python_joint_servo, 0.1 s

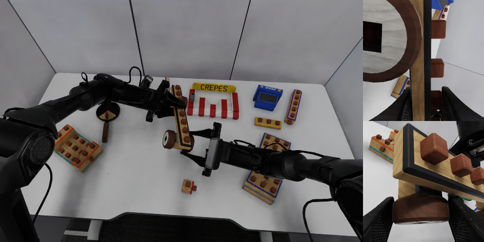R joints 21 107 -41 -59 -60 -5, 311 -5 154, 30 93 -22, 87 -18 46, 51. L joints -12 117 -84 -74 63 11, 414 28 181, 9 -90 -43, 25 -39 88, 27. Camera 20 -8 695, 56 4 -83, 7 -100 0
right.servo_j([0.374, 1.874, -0.723, -1.032, -1.041, -0.080])
right.gripper.move(0.051)
left.servo_j([-0.218, 2.048, -1.471, -1.299, 1.094, 0.187])
left.gripper.move(0.027)

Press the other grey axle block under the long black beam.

right.servo_j([0.358, 1.859, -0.740, -0.986, -1.104, -0.069])
right.gripper.move(0.011)
left.servo_j([-0.214, 2.069, -1.443, -1.205, 1.062, 0.244])
left.gripper.move(0.000)
